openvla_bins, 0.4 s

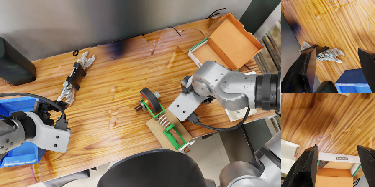R 142 -1 618, 3 16 99, -74 -66 13, 52. L -191 56 564, 39 -13 91, -29 92 26, 55. Camera 698, 0 -31 -95

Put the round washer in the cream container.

109 133 129 135 130 136 165 128 128 128 128 128 128 179
